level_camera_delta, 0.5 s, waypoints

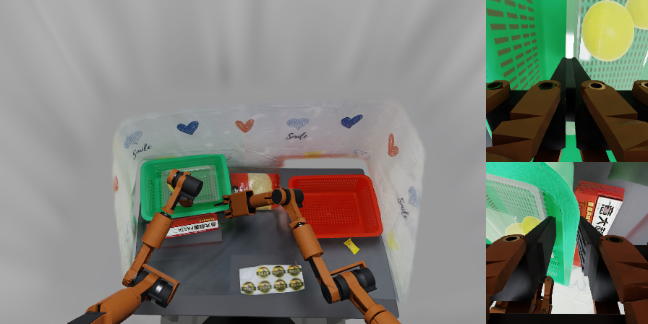R -72 1228 499, -61 77 19, 15 35 -93, 19. L -187 1252 535, 3 99 17, -17 -16 97, 0. Camera 1330, 1 87 50, 100 -2 0

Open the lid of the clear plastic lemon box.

R497501496500499500491 L498482503504500500500
